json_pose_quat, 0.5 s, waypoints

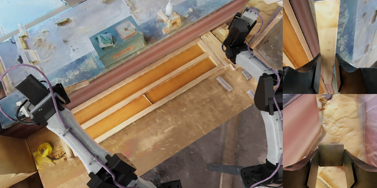R 692 -347 103, 71 -70 -9, -70 -71 -2, 44. L 446 520 236, 50 37 -78, 80 15 58, 26. Camera 135 205 899, 34 1 -94, -18 -98 -8
{"right": {"position": [0.692, -0.347, 0.103], "rotation": [0.249, 0.682, -0.284, 0.626], "gripper": 0.044}, "left": {"position": [0.446, 0.520, 0.236], "rotation": [0.091, 0.572, 0.751, 0.318], "gripper": 0.026}}

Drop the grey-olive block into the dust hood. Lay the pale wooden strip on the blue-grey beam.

{"right": {"position": [0.701, -0.374, 0.071], "rotation": [0.260, 0.691, -0.278, 0.615], "gripper": 0.000}, "left": {"position": [0.481, 0.581, 0.219], "rotation": [0.118, 0.514, 0.781, 0.336], "gripper": 0.000}}
